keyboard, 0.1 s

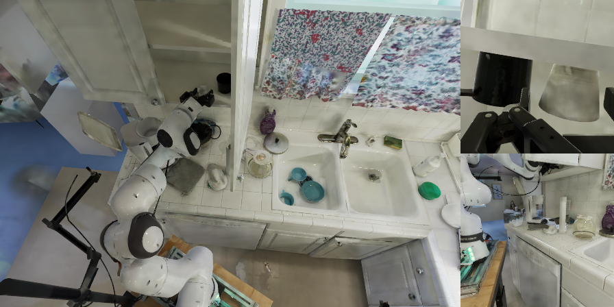R -116 801 818, 34 21 91, -94 16 31, 74. Camera 1517, 0 85 52, 100 0 0

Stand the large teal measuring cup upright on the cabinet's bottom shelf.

> a3 r3 s9 x1
